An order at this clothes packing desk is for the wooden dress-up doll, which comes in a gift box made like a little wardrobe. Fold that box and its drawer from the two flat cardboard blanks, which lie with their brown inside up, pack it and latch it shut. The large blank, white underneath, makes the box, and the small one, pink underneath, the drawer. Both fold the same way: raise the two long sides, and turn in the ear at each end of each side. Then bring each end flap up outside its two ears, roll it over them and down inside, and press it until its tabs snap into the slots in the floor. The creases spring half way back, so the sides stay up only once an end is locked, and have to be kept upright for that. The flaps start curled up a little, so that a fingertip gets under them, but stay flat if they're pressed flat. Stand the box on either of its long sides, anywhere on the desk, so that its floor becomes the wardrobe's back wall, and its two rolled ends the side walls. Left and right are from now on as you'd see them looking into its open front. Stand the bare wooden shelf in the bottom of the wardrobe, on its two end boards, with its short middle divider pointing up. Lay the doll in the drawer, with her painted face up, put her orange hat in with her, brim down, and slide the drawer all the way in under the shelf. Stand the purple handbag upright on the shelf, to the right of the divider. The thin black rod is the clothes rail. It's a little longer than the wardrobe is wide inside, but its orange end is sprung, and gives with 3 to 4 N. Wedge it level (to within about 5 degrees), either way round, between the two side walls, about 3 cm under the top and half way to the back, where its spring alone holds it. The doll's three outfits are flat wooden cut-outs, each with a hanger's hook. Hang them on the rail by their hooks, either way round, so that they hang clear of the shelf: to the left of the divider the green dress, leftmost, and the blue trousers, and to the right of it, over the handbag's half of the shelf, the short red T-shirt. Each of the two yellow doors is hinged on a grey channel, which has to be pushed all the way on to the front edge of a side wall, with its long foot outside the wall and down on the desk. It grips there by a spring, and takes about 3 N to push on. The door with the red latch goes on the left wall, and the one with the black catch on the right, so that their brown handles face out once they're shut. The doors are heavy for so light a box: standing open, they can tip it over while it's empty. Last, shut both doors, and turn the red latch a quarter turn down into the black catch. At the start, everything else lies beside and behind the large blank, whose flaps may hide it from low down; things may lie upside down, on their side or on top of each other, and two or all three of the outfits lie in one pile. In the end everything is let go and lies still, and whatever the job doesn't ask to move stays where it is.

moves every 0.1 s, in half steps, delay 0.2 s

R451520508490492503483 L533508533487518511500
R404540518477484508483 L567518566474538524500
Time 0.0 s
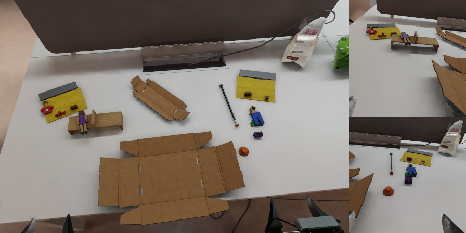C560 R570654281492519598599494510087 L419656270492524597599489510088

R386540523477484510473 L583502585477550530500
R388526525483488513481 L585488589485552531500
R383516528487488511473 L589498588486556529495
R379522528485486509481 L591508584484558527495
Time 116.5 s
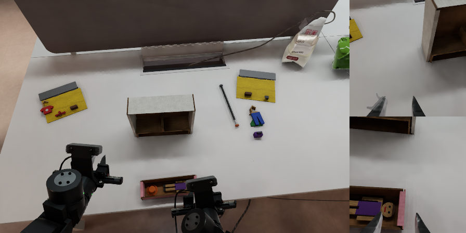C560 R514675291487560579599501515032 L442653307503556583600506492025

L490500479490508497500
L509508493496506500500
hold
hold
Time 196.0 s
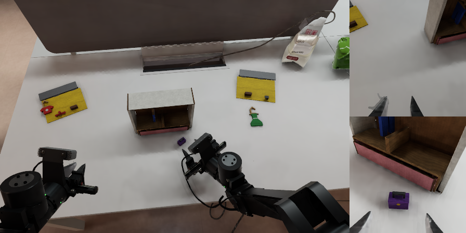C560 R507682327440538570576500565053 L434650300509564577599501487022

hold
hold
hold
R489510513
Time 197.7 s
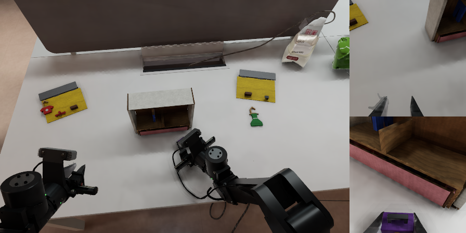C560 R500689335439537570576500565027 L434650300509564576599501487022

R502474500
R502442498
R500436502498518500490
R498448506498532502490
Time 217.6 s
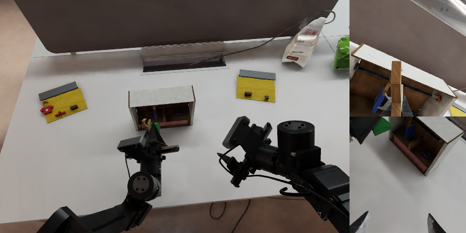C560 R528642309440564548557492582058 L481647332498492600587451498007

R592538506497580514500 L461576553479484564494
R560520507501552508500 L475546532487490541494
R525502508504524504500 L491516511495496518494
R505492506504506502500
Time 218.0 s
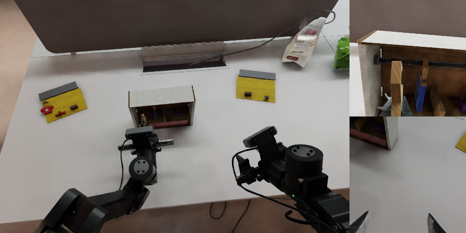C560 R546651309468566568591501543058 L472662344488503599599495512007

R504496502
R504498502
hold
hold
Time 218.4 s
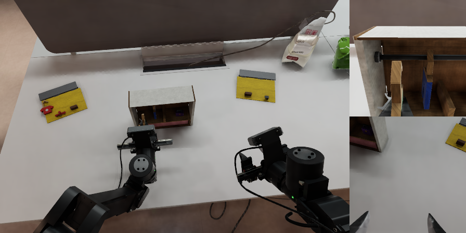C560 R548651310471565570593502537058 L471663344487504599599500513007

hold
hold
hold
hold
hold
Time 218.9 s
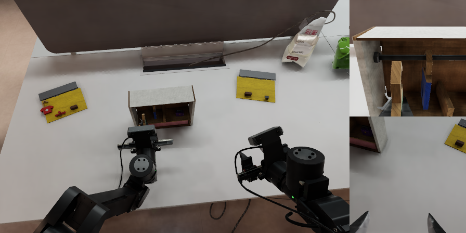C560 R548651310471565571593501537058 L471663344487504599599500513007

L498500530
L495500560
L494504550
L493510534
L500506526
L502504528
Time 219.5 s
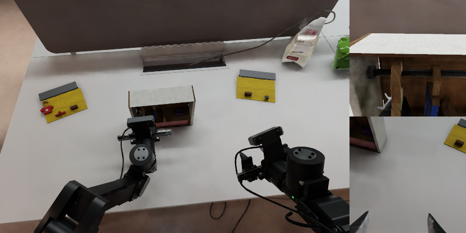C560 R548651310471565571593501537058 L470663353486502599599499514007

L498504530
L497514518
L497522508
L502518502498502500514
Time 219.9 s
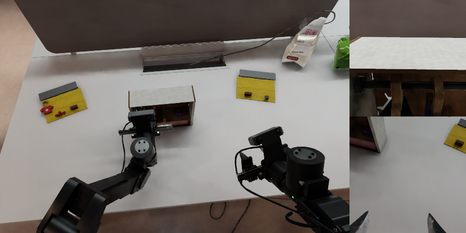C560 R548651310471565571593501537058 L470663357486503599599499514007

L502504502500502500512
L500496502502500498508
hold
hold
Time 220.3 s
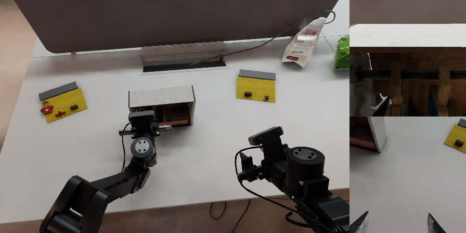C560 R548651310471565571593501537058 L470666358486504599599500514017

hold
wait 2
L504500476
L506500456
L508496451
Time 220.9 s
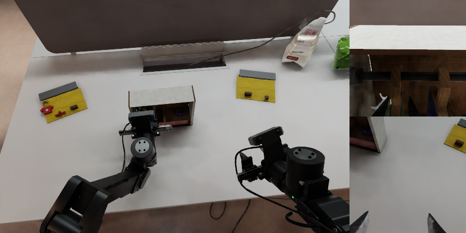C560 R548651310471565571593501537058 L470666357486504599599500514018

L504484470
L498486476
L498492474
L502492474
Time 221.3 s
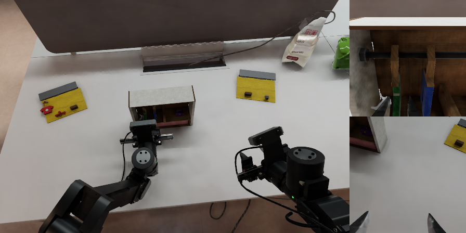C560 R548651310471565571593501537058 L472667350487504599599500513018

L504492478
L499492482
L499492484
L499492484
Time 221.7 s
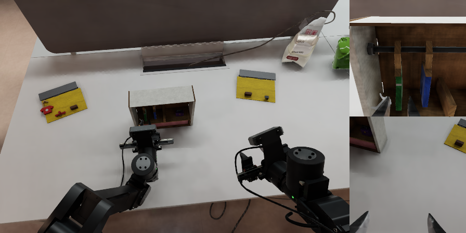C560 R548651310471565571593501537058 L472667346487504599599500513018

L501492482
L501494486
L501492492
L498492498
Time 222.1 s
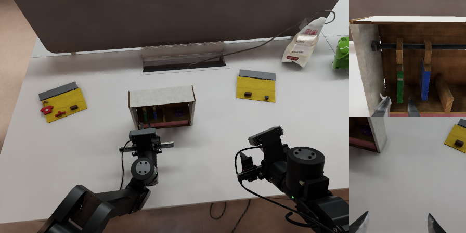C560 R548651310471565571593501537058 L472667343487504599599499513018

L498494498
L498494498
L498494498
L498496498
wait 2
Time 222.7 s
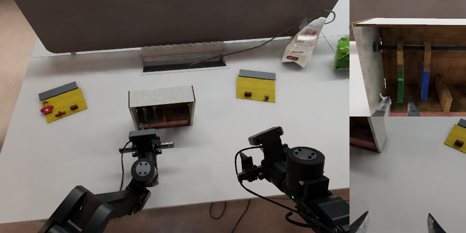C560 R548651310471565571593501537058 L472666343487503599599499513018

hold
L451504488486498505505
L402510476473494508505
L369516481467488507508
L367526487463488505505
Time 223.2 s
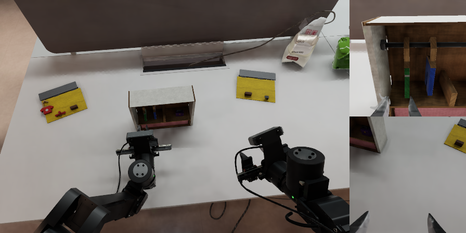C560 R548651310471565571593501537058 L467666340485508599599502514020

L374530494460492503507
L376528500460492499505
L375530508458490495508
L374532514456488492506
